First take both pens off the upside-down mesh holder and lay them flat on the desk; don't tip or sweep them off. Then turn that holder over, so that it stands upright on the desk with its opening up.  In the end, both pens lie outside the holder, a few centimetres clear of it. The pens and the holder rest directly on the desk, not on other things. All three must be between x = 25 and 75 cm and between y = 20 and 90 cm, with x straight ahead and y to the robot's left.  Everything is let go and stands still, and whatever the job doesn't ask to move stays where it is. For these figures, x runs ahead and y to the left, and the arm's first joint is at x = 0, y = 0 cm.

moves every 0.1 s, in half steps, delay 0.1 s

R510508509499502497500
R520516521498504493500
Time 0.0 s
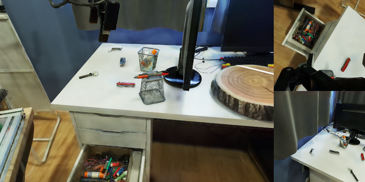C534 R472537371471594515460473588088e396427306

R538530540495508488500
R551542557493512483500
R556548562489514482500
R561550566487514481500
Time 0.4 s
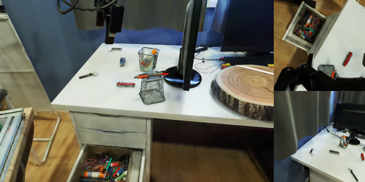C534 R477542376478596515462477590088e399427309

R566550568487514481500
R570550569490514480500
R559538553492510485500
R558538555492512485500
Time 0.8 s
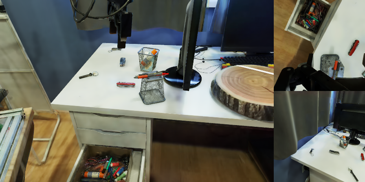C534 R484549385488599512466485593088e407428315

R562538556491512482500
R568542564490514480500
R552536555492510485500
R550536554494510485500
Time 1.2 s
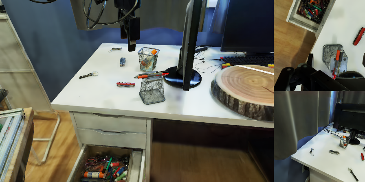C534 R492555392497600508470492595088e415430320

R549532550494510487500
R548528545494510485500
R543526543494510487500
R538522540495508490500
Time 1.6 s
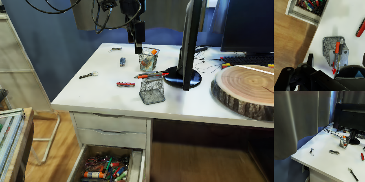C534 R497559398503600505474496596088e421433324

R532518531497506491500
R529514526498506493500
R527510519498504493500
R526510517498504493500
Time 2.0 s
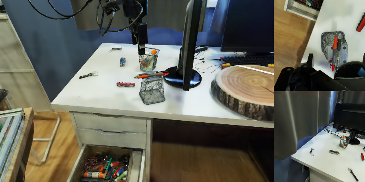C534 R500562401506600504476498597088e425435327

R526508517496504492500
R525510519496504492500
R524508516498504493500
R519506513498504493500
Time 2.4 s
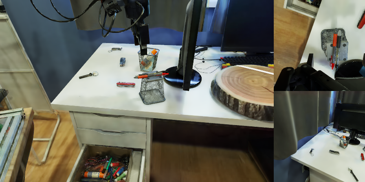C534 R501563403508600503477499597088e426436328

R517504507
R513502504
R513500504
R513498504
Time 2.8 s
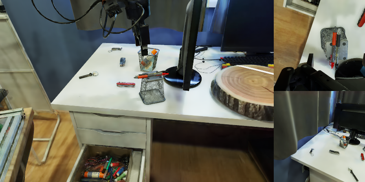C534 R502564404509600502478500598088e427437329

R511500504
R507500504
hold
hold
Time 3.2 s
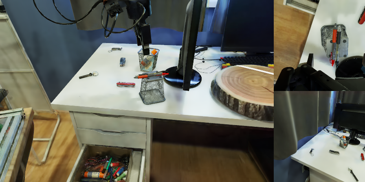C534 R504564404511599502479500598088e427437330

hold
hold
hold
R488514498501500504460
R478530497500500506460
